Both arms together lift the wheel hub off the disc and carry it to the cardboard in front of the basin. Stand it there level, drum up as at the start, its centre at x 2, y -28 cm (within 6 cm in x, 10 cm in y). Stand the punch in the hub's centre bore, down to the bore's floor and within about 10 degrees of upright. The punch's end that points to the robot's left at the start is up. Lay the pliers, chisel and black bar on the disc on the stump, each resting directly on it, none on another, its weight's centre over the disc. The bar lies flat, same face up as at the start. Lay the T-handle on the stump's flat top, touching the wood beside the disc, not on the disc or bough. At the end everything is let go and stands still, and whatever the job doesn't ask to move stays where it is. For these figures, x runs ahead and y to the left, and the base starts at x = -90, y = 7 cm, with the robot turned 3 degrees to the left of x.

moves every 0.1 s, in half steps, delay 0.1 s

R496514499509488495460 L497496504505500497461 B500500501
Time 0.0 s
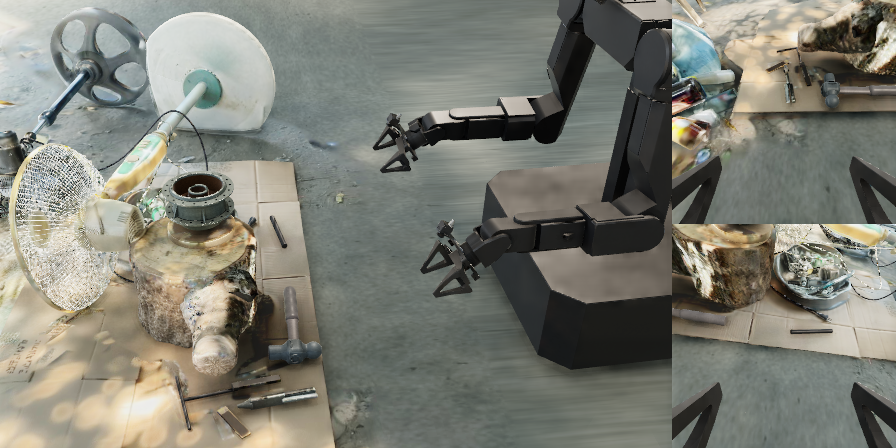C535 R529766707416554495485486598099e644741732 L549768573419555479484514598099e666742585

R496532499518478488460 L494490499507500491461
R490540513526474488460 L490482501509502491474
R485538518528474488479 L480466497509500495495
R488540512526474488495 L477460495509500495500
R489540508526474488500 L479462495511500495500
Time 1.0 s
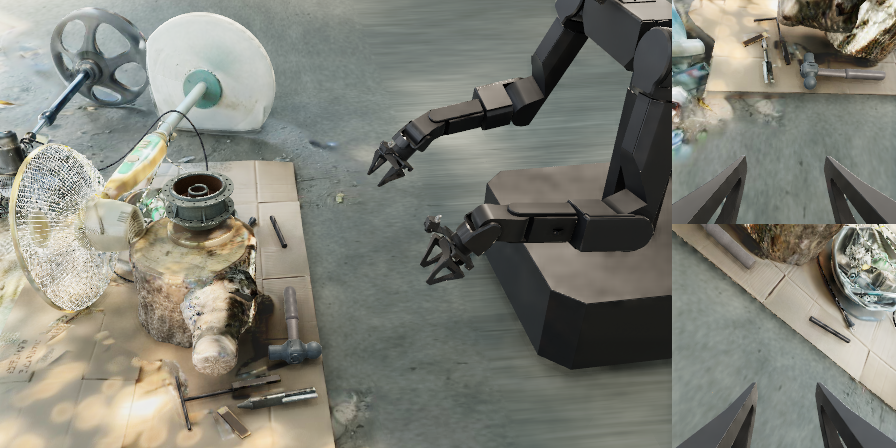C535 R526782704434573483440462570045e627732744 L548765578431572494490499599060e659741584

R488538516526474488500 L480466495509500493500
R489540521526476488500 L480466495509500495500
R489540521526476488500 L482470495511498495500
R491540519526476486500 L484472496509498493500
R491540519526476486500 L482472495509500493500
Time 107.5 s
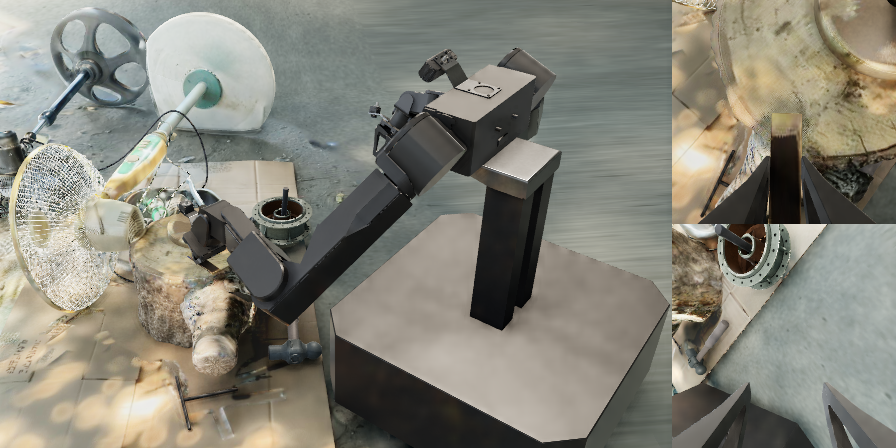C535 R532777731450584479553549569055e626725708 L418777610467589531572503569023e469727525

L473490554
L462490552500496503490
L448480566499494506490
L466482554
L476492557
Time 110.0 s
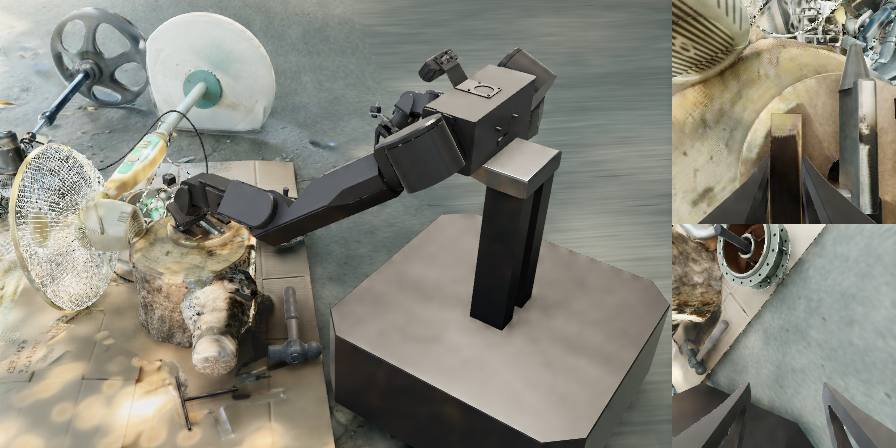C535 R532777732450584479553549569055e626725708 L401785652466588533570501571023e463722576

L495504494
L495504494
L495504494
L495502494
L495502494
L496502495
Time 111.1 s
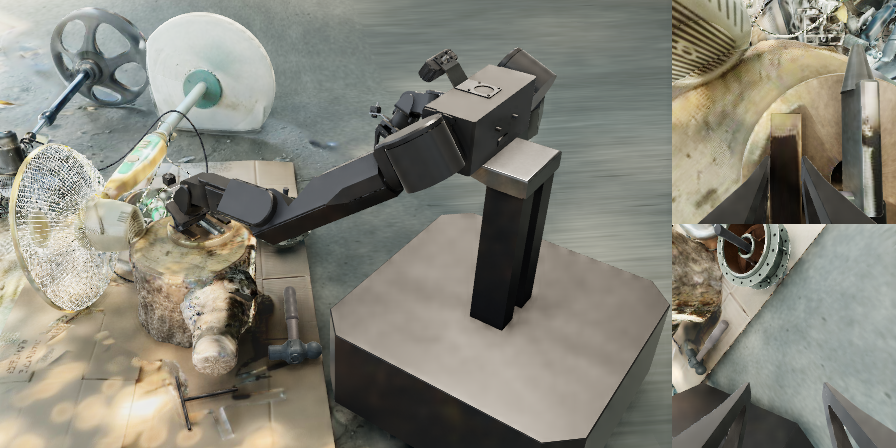C535 R532777732450584479553549569055e626725708 L400785652465588532571503570023e463722577

L500502497500500500514
L502502499500500500513
L502502499500500500512
hold
L502502503
L502502503
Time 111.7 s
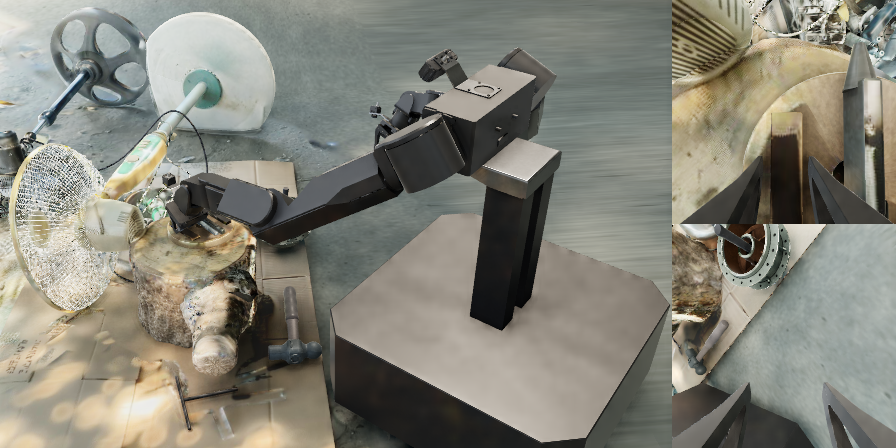C535 R532777732450584479553549569055e626725708 L400785652465588532571503571035e462722575

hold
L508458491
L516414482
L515416468507506505491
L502434450508506507491
L509462437504504505495
L516480436
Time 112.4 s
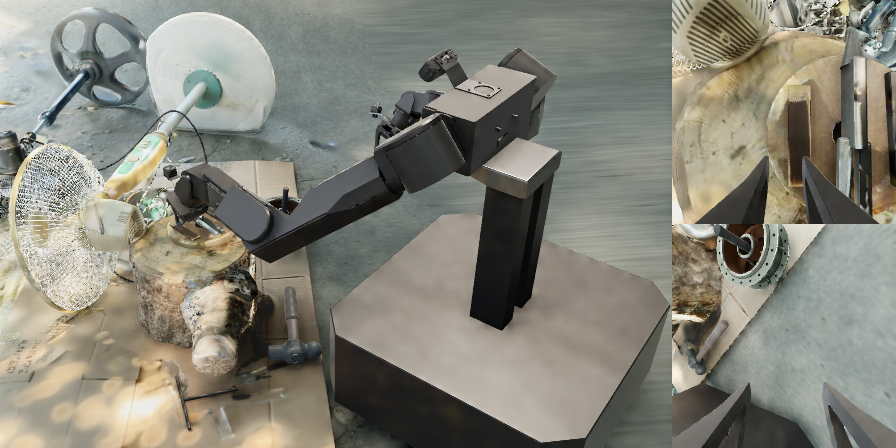C535 R533777732450584479553549569055e627725707 L404775642465589529571505570025e461724562

L517482441505506503500
L513482439505506503500
L506482459
L507484457
L510482451504504502500
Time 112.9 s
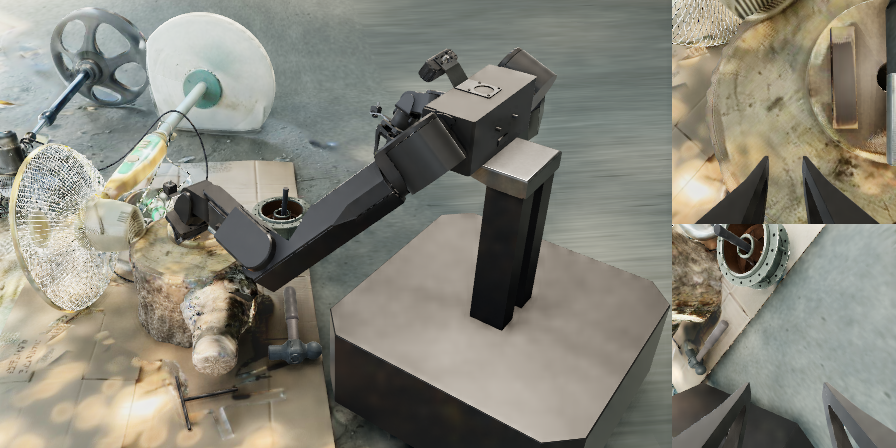C535 R532777732450584479553549569055e627725707 L406776626465589529572506570025e463726544

L515486438
L504488446e515504448
L504484453e516502452
L507482451504504505500
L517488441502506503500
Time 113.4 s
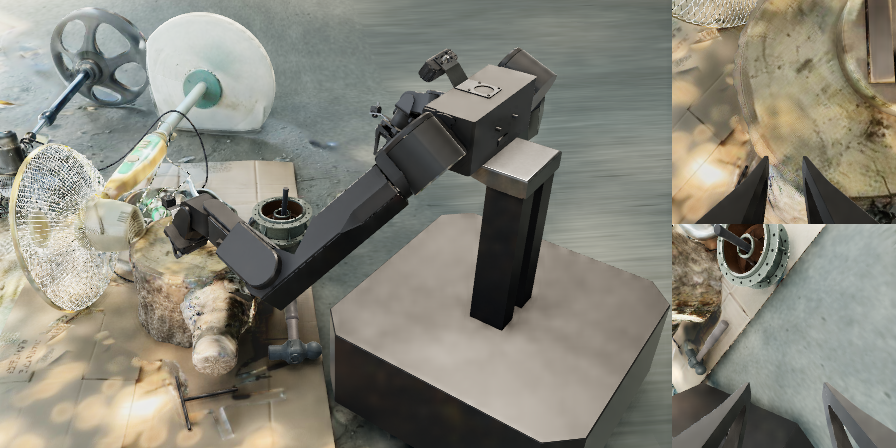C535 R532777732450584479553549569055e626725707 L408776612465589529573506568025e466727531

L502486445
L502482450
L507482454505504503500
L515490438502506503500
L504490446
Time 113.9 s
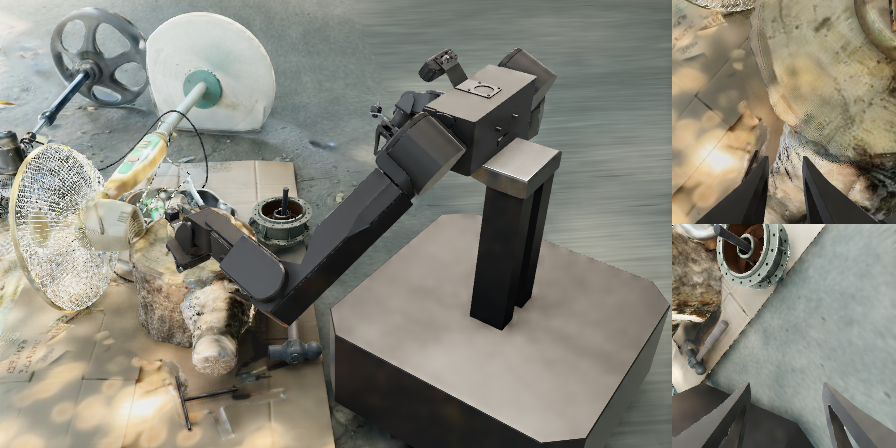C535 R533777732450584479553549569055e627725707 L411778597465589529574507567025e470724518

L503484452
L508480455504504505500
L516490436
L505490448
L500486454
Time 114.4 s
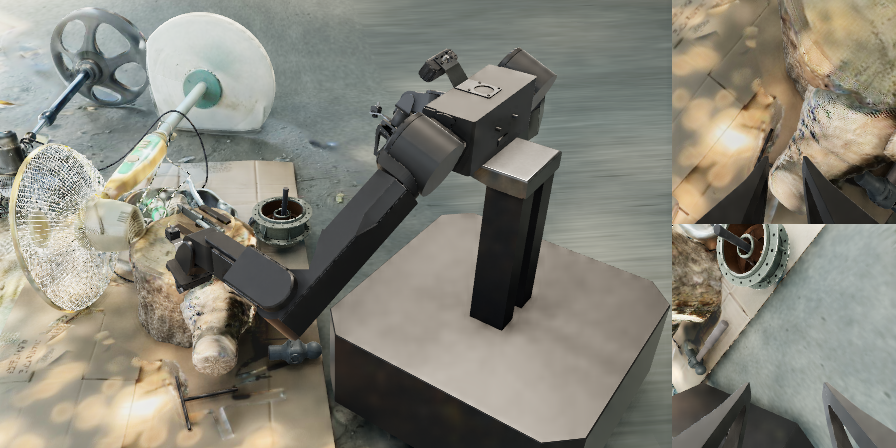C535 R532777732450584479553549569055e627725707 L413779581465589527574509566025e475718506

L505488455504504502500
L516500436
L504494446e518476465
L502496458501502504500e518482471
L502504458504504505500
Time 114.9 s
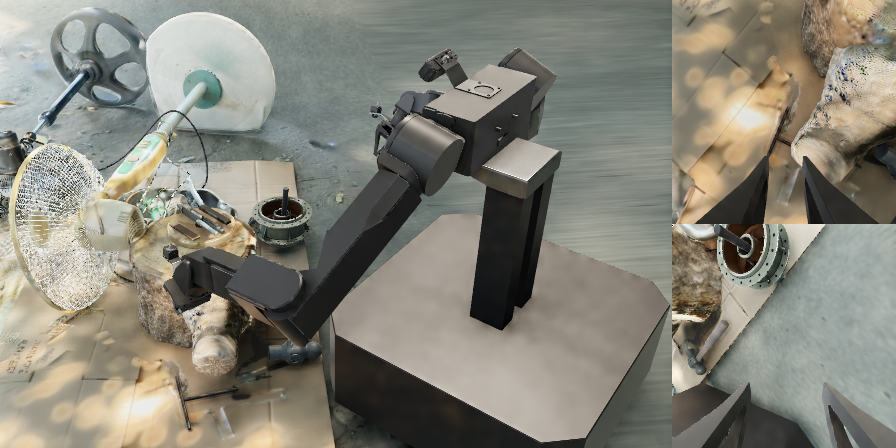C535 R532777732450584479553549569055e626725708 L414780566464589528575510566025e479711495

L513522436
L502508448
L492512451498498504500
L494526457
L502546435496498501500
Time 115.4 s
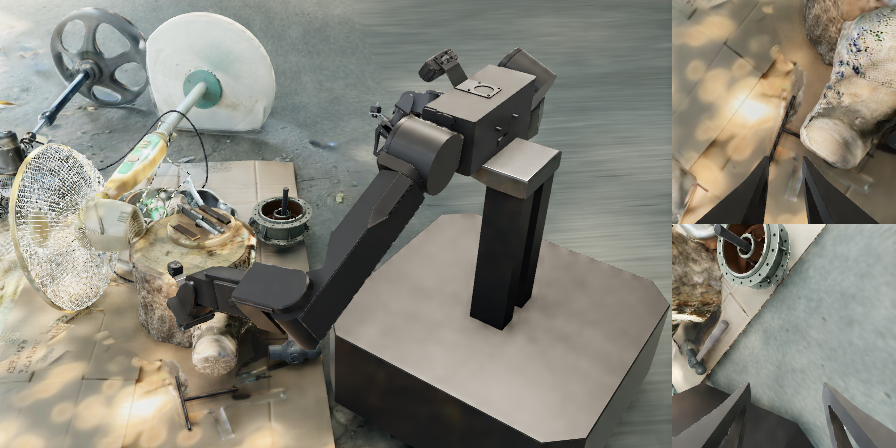C535 R532777732450584479553549569055e626725708 L418785557464588531577510563025e482708491

L497530447
L494532459
L494542467500502503500
L501566453
L503552465
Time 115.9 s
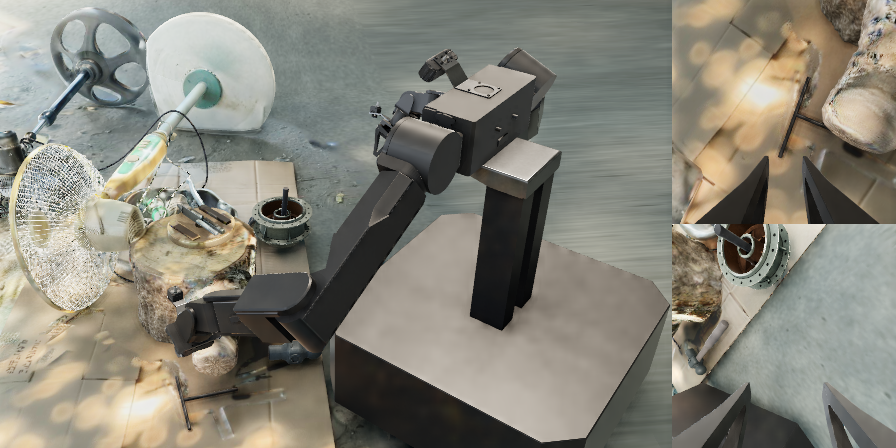C535 R532777732450584479553549569055e626725708 L417794546462588529577513562025e483708490

L506558478
L502562480
L502576473500498500500
L498552484
L487544493
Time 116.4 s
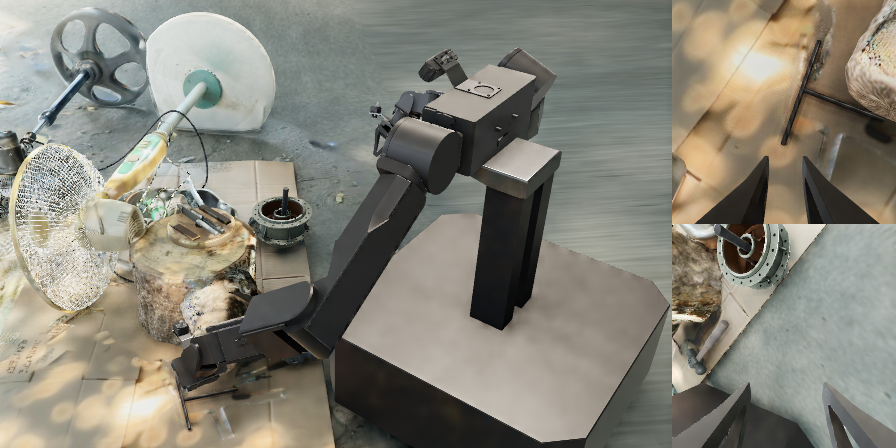C535 R532777732450584479553549569055e626725708 L420811537464589527578513561025e484715493

L478546497
L479558493502498503500
L490548497
L484536505
L474524515
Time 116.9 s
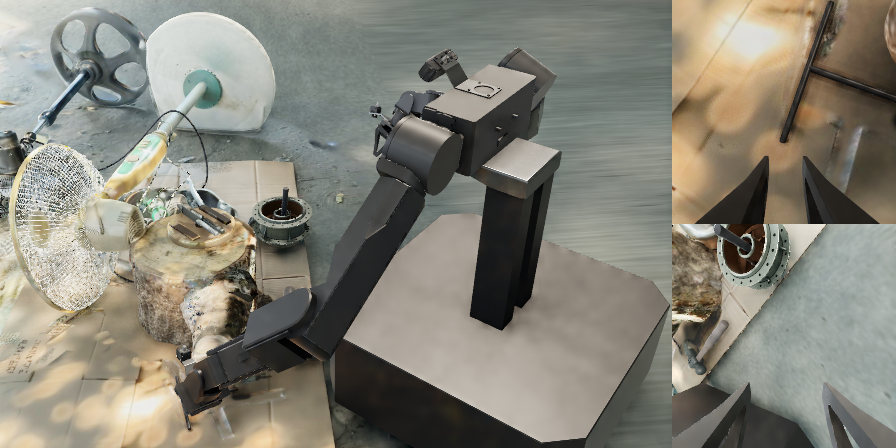C535 R532777732450584479553549569055e626725708 L420824533464589527578514561025e484723498

L473524524
L480522523
L482516516
L480508516
L481506518
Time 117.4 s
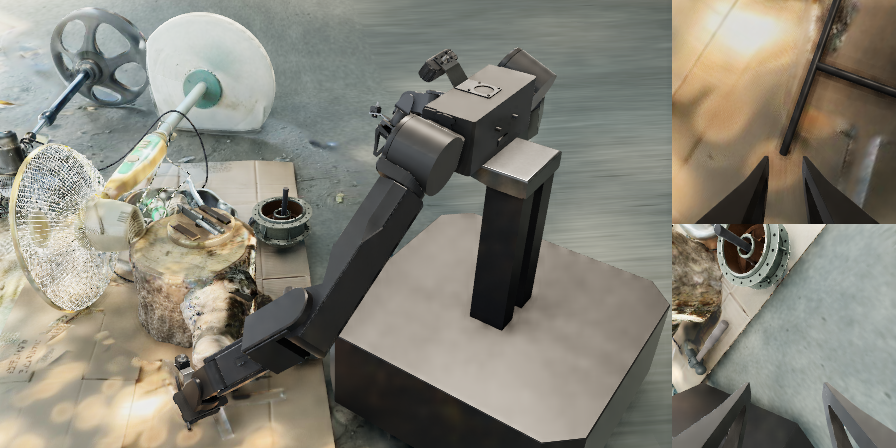C535 R532777732450584479553549569055e626725708 L419830534464589526578514561025e482728505

L480506523
L483508524
L482506522
L482500519
L481494518
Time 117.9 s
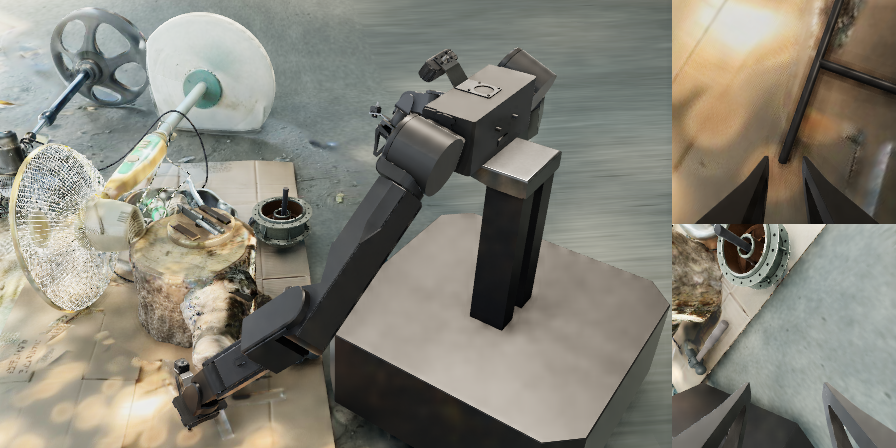C535 R532777732450584479553549569055e626725708 L418834535464589526578514561025e481730508

L482492519
L483490521
L484490522
L486490524
L488492520
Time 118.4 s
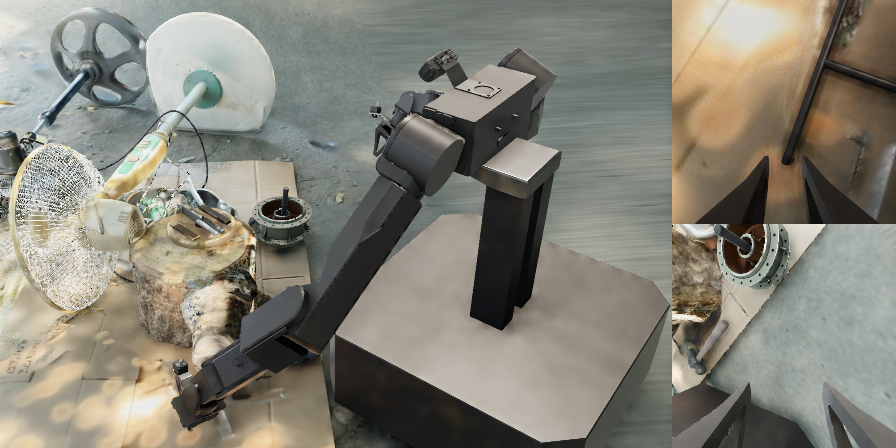C535 R532777732450584479553549569055e626725708 L417834535463589526578514562025e481730509

L494496515
L498498507
L498500504
hold
hold
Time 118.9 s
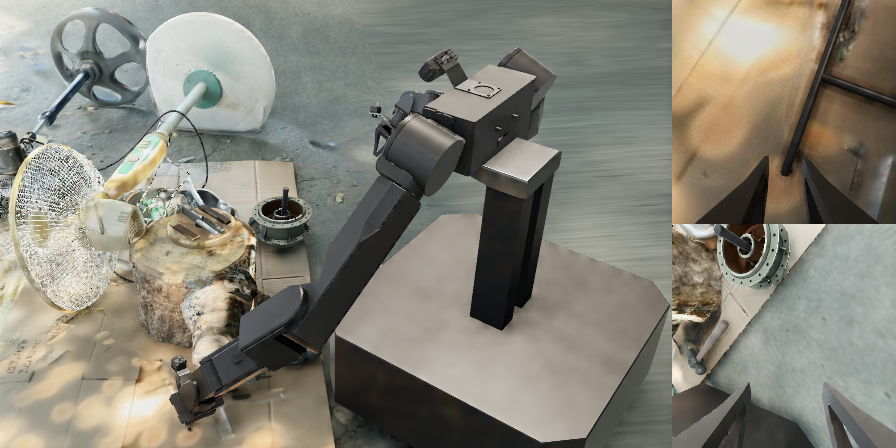C535 R532777732450584479553549569055e626725708 L416833537462589527578514562025e480730510

hold
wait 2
L499506498
L497512500
L498514501
L499514498
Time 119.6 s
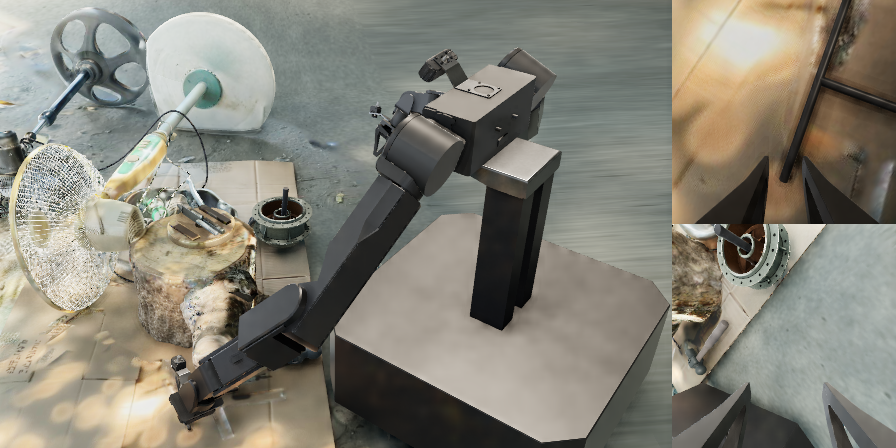C535 R532777732450584479553549569055e626725708 L415834538462588528578514561025e479731511

L501516494
L498514491
L501512494
L501512494
L501512494
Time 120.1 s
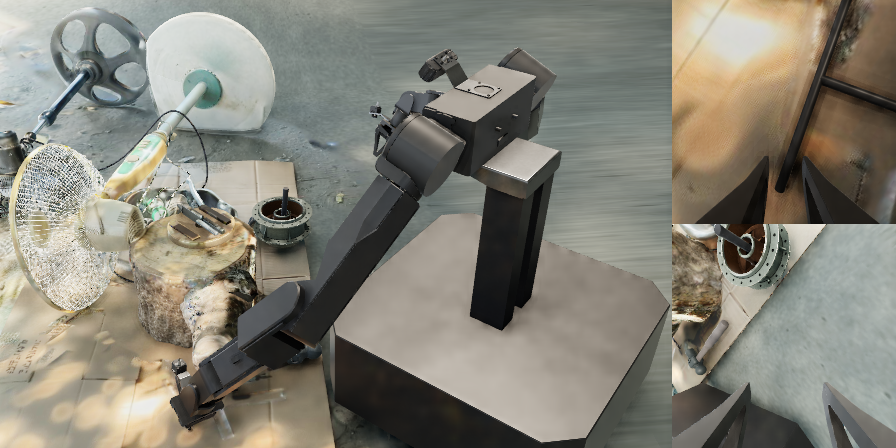C535 R532777732450584479553549569055e626725708 L415837538462588528578514561025e478733515

L499512496
L500500500
L500500500500500500500
L503498500
L503500495
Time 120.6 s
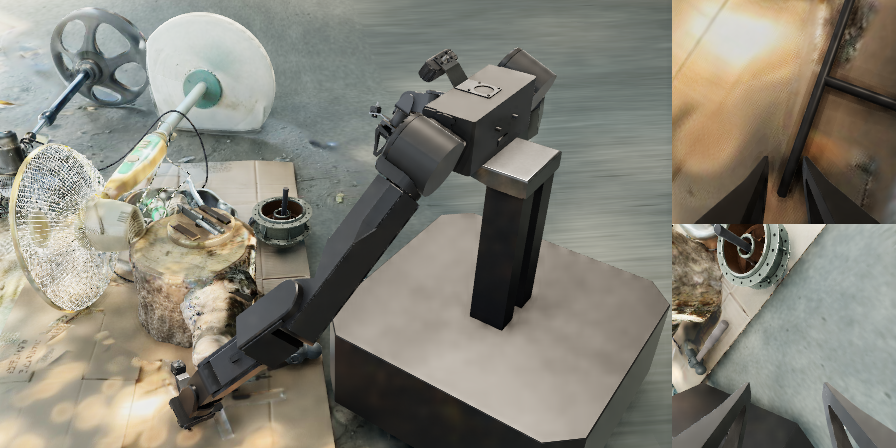C535 R532777732450584479553549569055e626725708 L415838538462588528578514561026e478733517

L503500495
L502500493
L504502492500500500474
L504502492500500500474
L502500493500500500487
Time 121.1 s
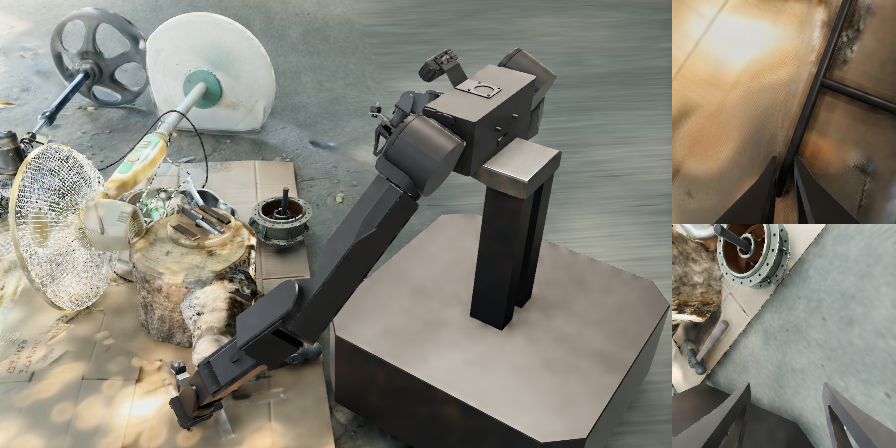C535 R532777732450584479553549569055e626725708 L415837539462588529578514561011e478733517

L502500496499500498492
L502502496499500498493
L503502498499500498493
hold
hold
L503504498
L503504498
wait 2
L510492474
L519482450
L533476431
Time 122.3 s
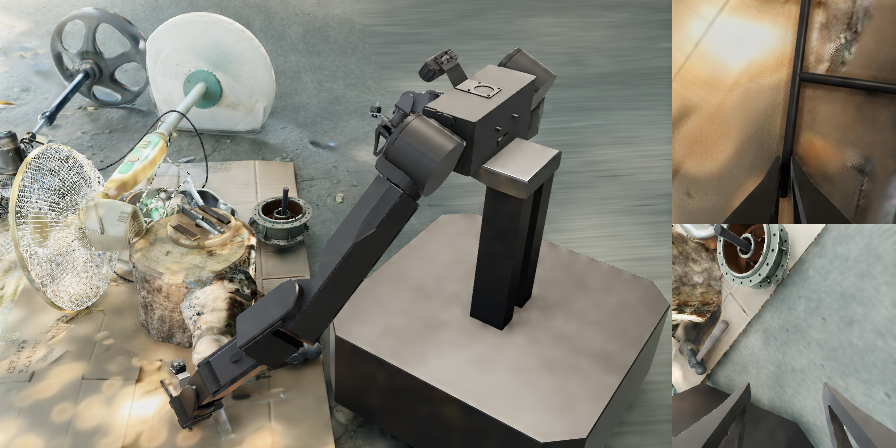C535 R532777732450584479553549569055e626725708 L416837538463588529578513561008e478732515

L522462424
L510436454
L501416482504502505493
L495400507507504505493
L492396516505504503493
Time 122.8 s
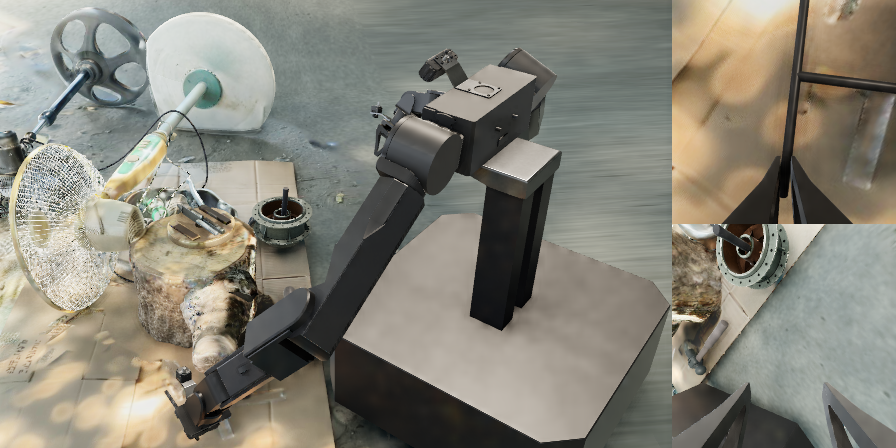C535 R533777732450584479553549569055e627725707 L422826523464590526577513562008e484723499

L493430523505506503493
L496468524505506503493
L498492514
L501498512
L500500510
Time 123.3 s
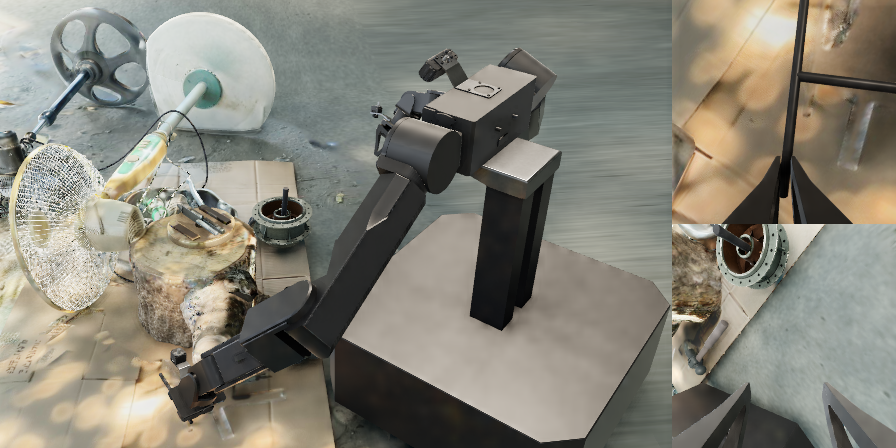C535 R533777732450584479553549569055e627725707 L420815523463589527578514561008e484713492

L502500509
L501500507
L501500507
L501500504
hold
hold
